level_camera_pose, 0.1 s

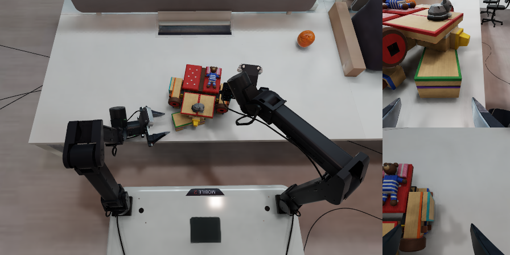R 188 717 422, 10 73 68, 99 0 -14, 80. L -104 866 355, 93 26 27, 28 0 -96, 82. Camera 907, 1 93 36, 100 -1 0
R547679356510573568599500486080 L474717339593526527528500404082

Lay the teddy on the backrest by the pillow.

done
